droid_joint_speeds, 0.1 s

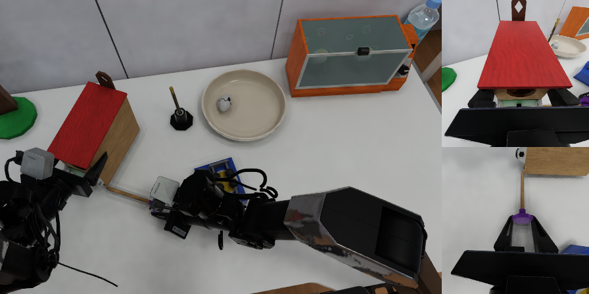R joints 58 129 -71 -25 3 -4, 290 142 26, 40 73 -56, 88 -48 0, 36. L joints 6 111 -21 -80 -36 5, 408 273 96, 85 -49 -19, -50 -87 1, 84. Camera 82 49 673, 44 -8 -89, -18 -98 0

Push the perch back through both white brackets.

[0.00, -0.19, 0.47, -0.56, 0.01, 0.02, 0.69, 0.00, 0.00, 0.00, 0.00, 0.00, 0.00, 0.48]
